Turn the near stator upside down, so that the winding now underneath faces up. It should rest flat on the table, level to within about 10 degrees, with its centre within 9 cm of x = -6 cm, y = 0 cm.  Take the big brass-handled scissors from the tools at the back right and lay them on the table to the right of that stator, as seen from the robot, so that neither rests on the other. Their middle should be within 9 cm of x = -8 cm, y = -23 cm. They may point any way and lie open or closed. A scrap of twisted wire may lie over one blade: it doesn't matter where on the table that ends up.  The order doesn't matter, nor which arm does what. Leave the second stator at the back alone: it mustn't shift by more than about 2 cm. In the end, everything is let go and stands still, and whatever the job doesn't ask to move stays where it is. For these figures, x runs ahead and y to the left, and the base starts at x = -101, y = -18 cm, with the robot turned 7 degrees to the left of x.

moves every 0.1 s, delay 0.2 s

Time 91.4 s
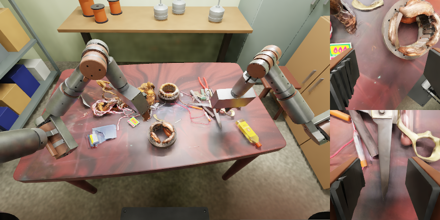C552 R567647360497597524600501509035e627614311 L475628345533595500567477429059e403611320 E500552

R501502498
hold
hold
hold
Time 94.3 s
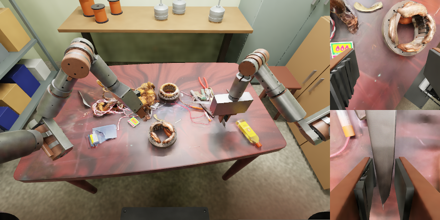C552 R568651351501600500599500513017e625614312 L474626344537593500565474428059e399613320 E500552

R511502470501476500490e529495493
R511503468501476500490e531493494
R511502469501475500490
R511503469500475500490
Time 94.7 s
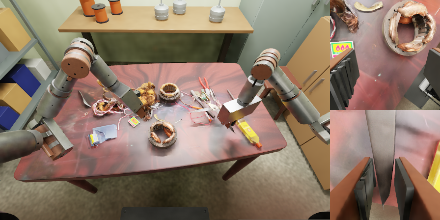C552 R571647340499600501590500544017e633612311 L474626344537593500565474428059e399613320 E500552

R511503469500476501490
R511503469501476501490
R509513475501481500490e523493491
R507523480500485500490e521496489
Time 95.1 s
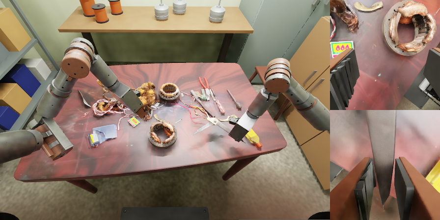C552 R575648327497600502567501574017e643610308 L474626344537593500565474428059e399613320 E500552

R506526489500492499490
R502527496
R500524499
R501520499
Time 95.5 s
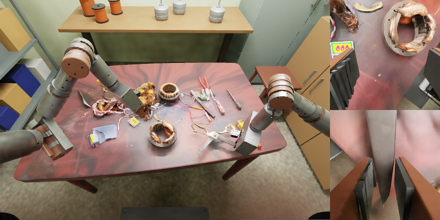C552 R577658320497600502552500585017e650610303 L474626344537593500565474428059e399613320 E500552

R501511499e504499498
R500503499e503496501
hold
hold
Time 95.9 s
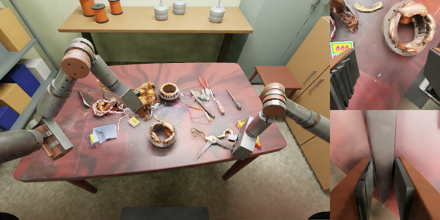C552 R577664320498600501552500586017e651612300 L474626344537593500565474428059e399613320 E500552

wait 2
R500500500500500500526
R500500500500500500526
R500500500500500500515
hold
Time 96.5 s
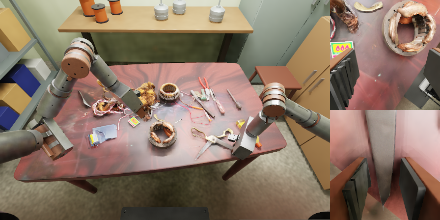C552 R577664320498600502552500585043e651611301 L474626344537593500565474428059e399613320 E500552

hold
hold
R500491500
R500482500
R500471502
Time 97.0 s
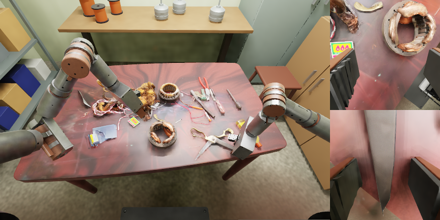C552 R577663320497600501552500585042e651611301 L474626344537593500565474428059e399613320 E500552

R501463503
R507458512
R512457519e509469517
R514464521e511469513
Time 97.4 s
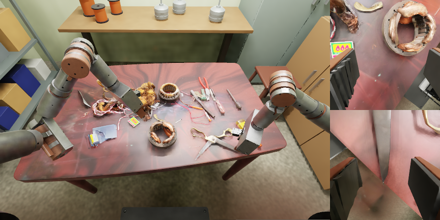C552 R578648321497600501552501586042e651604307 L474626344537593500565474428059e399613320 E500552

R514470520
R510479515
R507486511
R504493505
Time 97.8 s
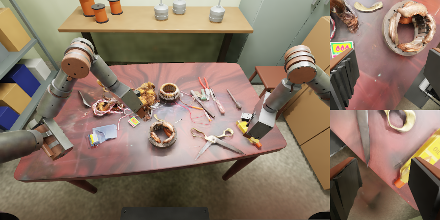C552 R584635329497600502552500585042e654595311 L474626344537593500565474428059e399613320 E500552

R501498501
hold
hold
hold
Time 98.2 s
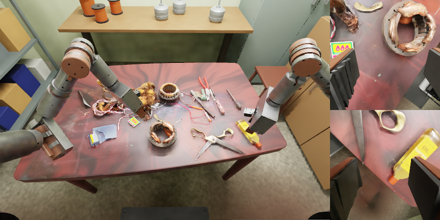C552 R585634330497600502552500585042e654593312 L474626344537593500565474428059e399613320 E500552

hold
hold
hold
hold
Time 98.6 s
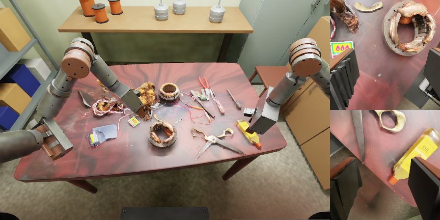C552 R585634330497600502552500585042e654593312 L474626344537593500565474428059e399613320 E500552

hold
hold
hold
hold
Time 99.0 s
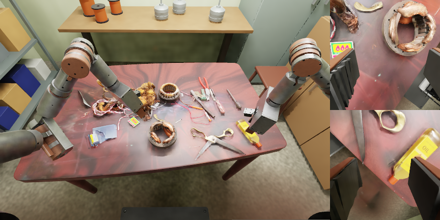C552 R585634330497600502552500585042e654593312 L474626344537593500565474428059e399613320 E500552

hold
hold
hold
hold
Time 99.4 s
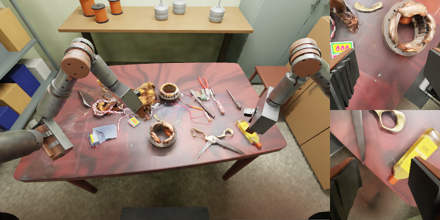C552 R585634330497600502552500585042e654593312 L474626344537593500565474428059e399613320 E500552

done
